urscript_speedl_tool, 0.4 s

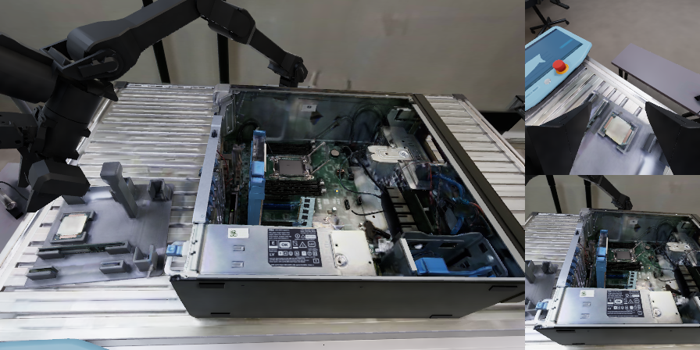R -344 348 253, -50 69 -52, -66 8 74, 64. Camera 471, 5 75 66, 100 -6 0

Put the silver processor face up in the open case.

speedl(in_tool([-0.110, 0.005, 0.095, 0.08, -0.17, -0.24]), a=5)
rq_move(65)
